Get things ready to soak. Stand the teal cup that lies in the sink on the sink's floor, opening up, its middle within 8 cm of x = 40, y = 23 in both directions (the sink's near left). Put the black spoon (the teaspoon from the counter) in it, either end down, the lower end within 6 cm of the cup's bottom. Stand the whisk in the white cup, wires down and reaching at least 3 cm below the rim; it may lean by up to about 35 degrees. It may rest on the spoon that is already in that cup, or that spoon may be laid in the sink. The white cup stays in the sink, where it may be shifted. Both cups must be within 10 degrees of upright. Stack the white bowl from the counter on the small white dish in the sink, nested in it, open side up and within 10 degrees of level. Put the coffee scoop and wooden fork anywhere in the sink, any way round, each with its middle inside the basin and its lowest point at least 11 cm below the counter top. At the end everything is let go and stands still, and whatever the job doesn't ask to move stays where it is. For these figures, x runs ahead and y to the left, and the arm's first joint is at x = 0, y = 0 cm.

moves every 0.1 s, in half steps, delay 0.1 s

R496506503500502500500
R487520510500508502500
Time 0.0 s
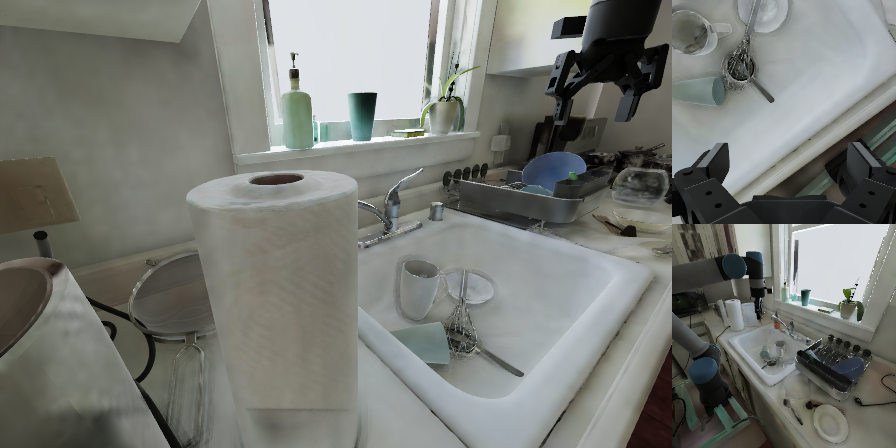C522 R606502365502600498600497492085

R472542518501518504500
R459566524499526506500
R445588528499534506500
R437604527497540508500
R430616520495544509500
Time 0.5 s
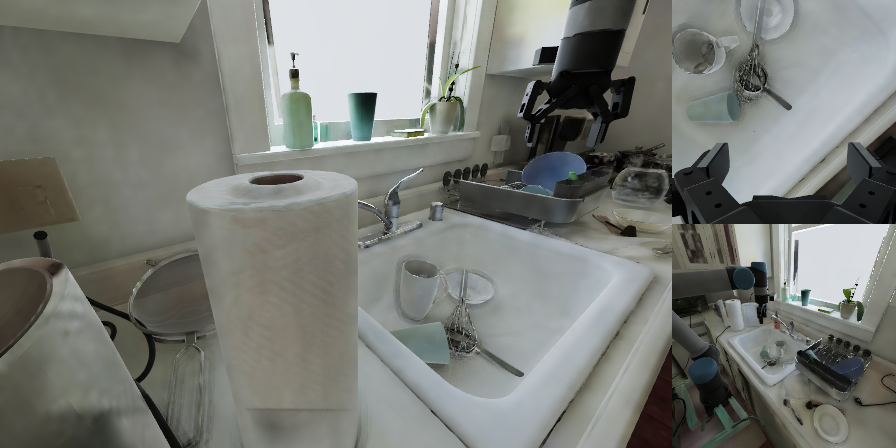C522 R596517371498600499596502471085

R429624510494546511500
R429630500493548509500
R432628492493548509500
R437622483491546507500
R444612474491542507500
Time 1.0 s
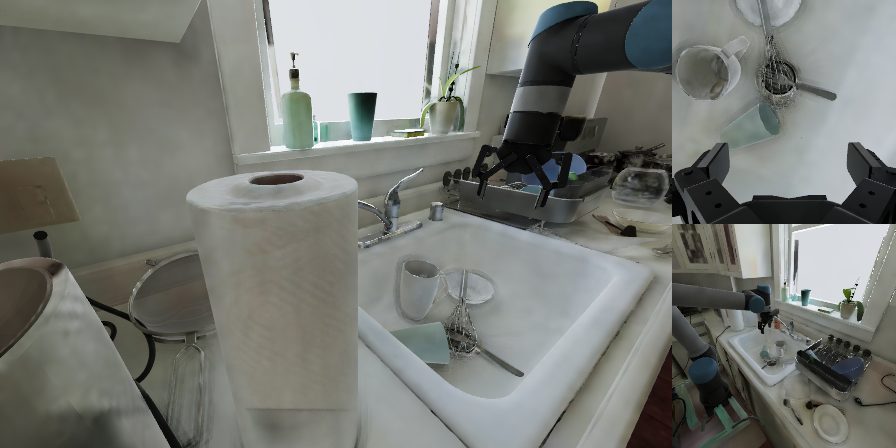C522 R581544372489599497578507438085

R453600470491538507500
R463584469491532505500
R474564473492524503500
R483542480494514501500
R492520489496506501500
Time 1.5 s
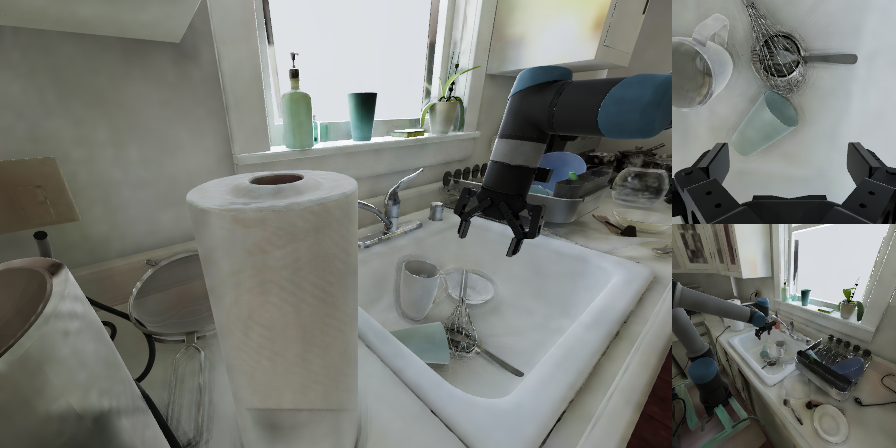C522 R573560366484599495562506421085

R497510494
R501506496
R501506496
R501504496
R501504496
R502504498
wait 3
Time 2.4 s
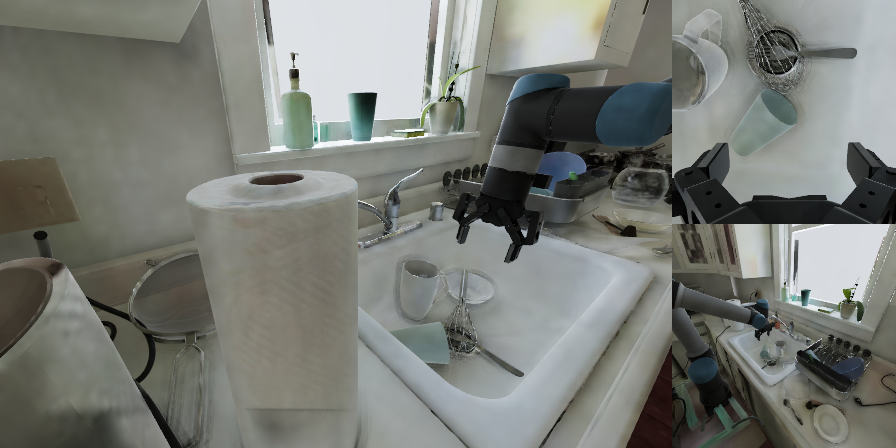C522 R572561366484599494561505421085

R498504500500502500500
R490516503500508500500
R479534507500518502500
R467550511500526502500
R459564510499534504500
R455574509497538505500
R452582503497542507500
